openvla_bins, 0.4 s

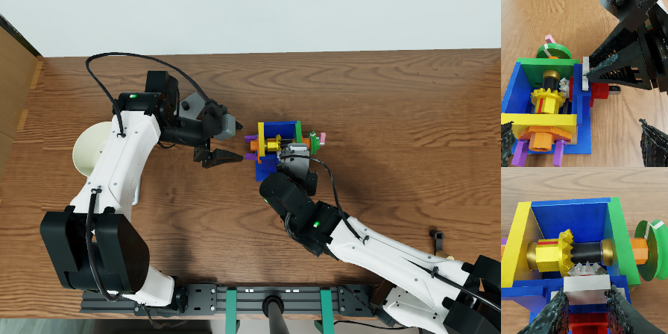R 94 -14 693, 1 -65 76, 100 -4 -4, 23. L -30 -55 634, 88 14 44, 2 93 -36, 70. Camera 799, -4 -34 -94

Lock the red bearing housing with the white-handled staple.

128 129 136 130 126 130 0 128 128 128 128 128 128 194
